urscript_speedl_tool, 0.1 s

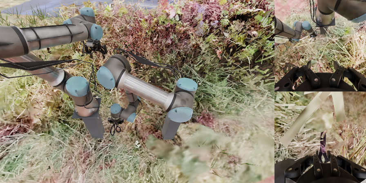R -178 1114 625, -10 98 14, 99 11 -4, 39. L -279 577 859, 0 100 1, -100 0 7, 87. Camera 1437, 1 74 68, 100 -1 0

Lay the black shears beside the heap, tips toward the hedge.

speedl(in_tool([-0.004, -0.003, 0.001, 0.00, 0.00, 0.00]), a=5) # right
rq_move(255) # right
speedl(in_tool([0.000, 0.000, 0.000, 0.00, 0.00, 0.00]), a=5) # left
rq_move(3) # left
